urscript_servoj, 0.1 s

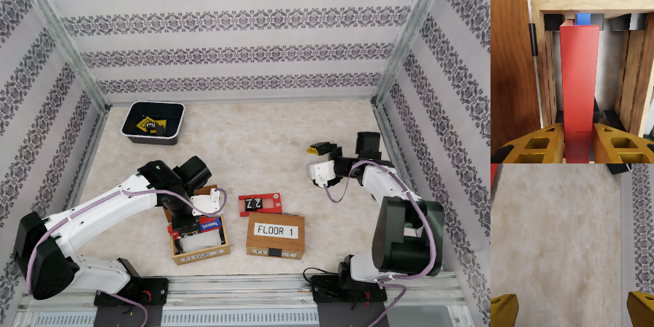R joints -8 82 46 -18 -50 -109, 339 -230 132, 49 69 -53, 64 13 76, 71. L joints -47 78 63 -70 4 32, 156 126 128, 1 -10 -99, -98 -21 1, 16. Camera -167 -41 893, 56 2 -83, -1 -100 -3
servoj([-0.1483, 1.4340, 0.8032, -0.3162, -0.8641, -1.9055]) # right
rq_move(61) # right
servoj([-0.8182, 1.3616, 1.0984, -1.2250, 0.0776, 0.5664]) # left
rq_move(211) # left

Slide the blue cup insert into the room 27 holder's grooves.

rq_move(63) # right
servoj([-0.8598, 1.4308, 1.1143, -1.2110, 0.0265, 0.5175]) # left
rq_move(255) # left
